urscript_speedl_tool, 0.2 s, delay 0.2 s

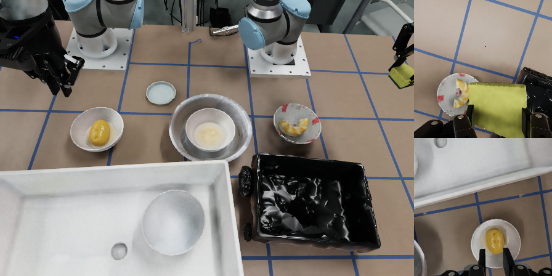R -278 447 365, -5 100 -7, -99 -4 15, 23. L 479 434 435, 0 100 0, 32 0 -95, 48. Camera 798, 5 86 50, 100 -6 0

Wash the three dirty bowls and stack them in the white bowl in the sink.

speedl(in_tool([-0.001, -0.010, 0.008, 0.00, 0.00, 0.00]), a=5) # right
rq_move(189) # right
speedl(in_tool([-0.003, -0.002, 0.003, -0.01, 0.02, 0.01]), a=5) # left
rq_move(234) # left
